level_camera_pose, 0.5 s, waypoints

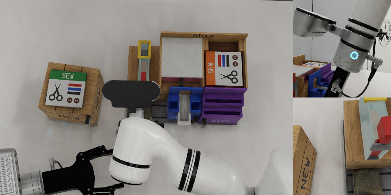R -11 853 185, 2 94 34, 100 -1 -4, 62. L -66 771 77, 97 12 22, 23 -6 -97, 62. Camera 905, 0 96 28, 100 0 0
R497713296502594534600499496062 L484693269597512522523494403062

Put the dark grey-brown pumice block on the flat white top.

R498711305501594534600500498062
